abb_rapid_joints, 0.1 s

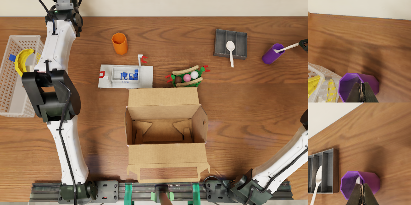R joints -37 137 124 -44 -38 -3, 518 -529 143, 71 22 -67, -20 -85 -49, 3. L joints 3 141 130 -38 -32 4, 608 388 142, 50 57 -65, 35 -82 -45, 4. Camera 61 33 788, 33 -1 -94, 0 -100 1
T_ROB_R: MoveAbsJ [-37.5,137.1,124.2,-43.9,-38.1,-2.7], vmax, fine, tool0;
T_ROB_R: g_MoveTo 3.3;
T_ROB_L: MoveAbsJ [3.4,141.2,129.8,-37.9,-31.9,3.9], vmax, fine, tool0;
T_ROB_L: g_MoveTo 3.9;

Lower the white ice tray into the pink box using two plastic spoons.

T_ROB_R: MoveAbsJ [-38.3,134.5,120.9,-41.0,-39.2,-3.1], vmax, fine, tool0;
T_ROB_R: g_MoveTo 0.0;
T_ROB_L: MoveAbsJ [3.0,137.1,123.6,-33.3,-32.4,3.9], vmax, fine, tool0;
T_ROB_L: g_MoveTo 0.0;
